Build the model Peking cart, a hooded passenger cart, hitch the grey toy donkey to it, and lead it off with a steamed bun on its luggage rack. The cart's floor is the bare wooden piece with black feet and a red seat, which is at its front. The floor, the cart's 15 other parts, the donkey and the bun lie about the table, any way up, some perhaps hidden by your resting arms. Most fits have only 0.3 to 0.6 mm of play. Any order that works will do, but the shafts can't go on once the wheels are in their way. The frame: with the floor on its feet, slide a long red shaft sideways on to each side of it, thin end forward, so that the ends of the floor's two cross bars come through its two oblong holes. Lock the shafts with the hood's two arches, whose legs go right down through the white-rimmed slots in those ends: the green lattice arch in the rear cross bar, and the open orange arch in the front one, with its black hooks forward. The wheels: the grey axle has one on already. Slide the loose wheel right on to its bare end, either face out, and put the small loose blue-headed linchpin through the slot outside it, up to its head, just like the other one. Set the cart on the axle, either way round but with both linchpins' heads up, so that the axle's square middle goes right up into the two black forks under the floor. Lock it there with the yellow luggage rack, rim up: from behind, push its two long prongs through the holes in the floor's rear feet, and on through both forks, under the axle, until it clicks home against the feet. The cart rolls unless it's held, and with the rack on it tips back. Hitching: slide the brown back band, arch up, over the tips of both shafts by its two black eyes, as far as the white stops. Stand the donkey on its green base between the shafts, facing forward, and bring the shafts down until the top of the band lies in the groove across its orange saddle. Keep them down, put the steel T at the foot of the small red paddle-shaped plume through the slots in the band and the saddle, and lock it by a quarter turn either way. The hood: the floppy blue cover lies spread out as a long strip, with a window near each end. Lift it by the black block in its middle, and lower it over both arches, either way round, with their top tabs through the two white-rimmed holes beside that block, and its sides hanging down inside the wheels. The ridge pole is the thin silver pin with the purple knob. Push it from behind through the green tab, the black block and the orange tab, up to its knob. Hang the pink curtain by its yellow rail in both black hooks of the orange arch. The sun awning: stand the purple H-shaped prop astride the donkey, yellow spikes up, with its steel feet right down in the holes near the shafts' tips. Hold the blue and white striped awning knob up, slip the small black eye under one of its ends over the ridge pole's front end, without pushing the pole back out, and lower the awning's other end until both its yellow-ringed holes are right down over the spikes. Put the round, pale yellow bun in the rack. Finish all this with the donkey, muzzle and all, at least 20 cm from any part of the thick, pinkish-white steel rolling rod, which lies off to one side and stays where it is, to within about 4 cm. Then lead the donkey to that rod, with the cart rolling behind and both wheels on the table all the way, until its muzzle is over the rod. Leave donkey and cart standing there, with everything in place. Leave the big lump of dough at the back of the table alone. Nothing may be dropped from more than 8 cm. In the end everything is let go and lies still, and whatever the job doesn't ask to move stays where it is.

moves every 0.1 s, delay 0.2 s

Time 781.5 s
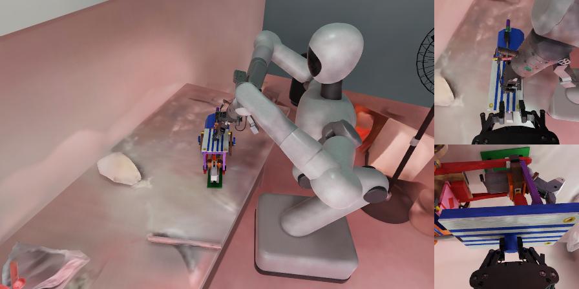C541 R502691487450586494495490401020e565618564 L515654468483575563598519503024e579630374

R499498499
R499498499
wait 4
R499500501
R499500502
R499500504e506488498
R500500505e508484497
R500498504
hold
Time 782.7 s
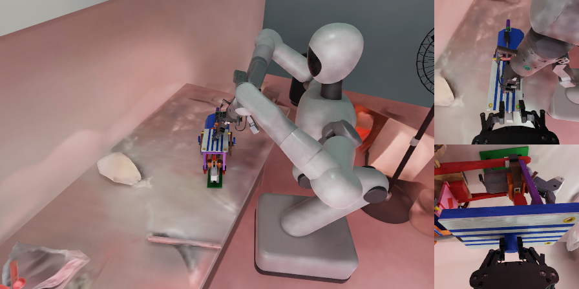C541 R501690488449586493495489401020e566616564 L515654468483575563598519503024e579630374

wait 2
R500502501
R500502501
hold
Re502495497
Re502495497
hold
